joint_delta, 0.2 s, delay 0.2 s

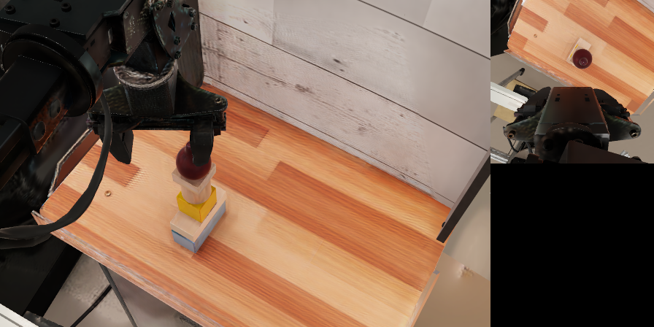R joints 11 -17 26 1 81 -20, 222 32 214, 1 0 -100, 49 -87 0, 51. Camera 29 -154 631, 43 25 -86, 50 -86 0

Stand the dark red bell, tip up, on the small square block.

done
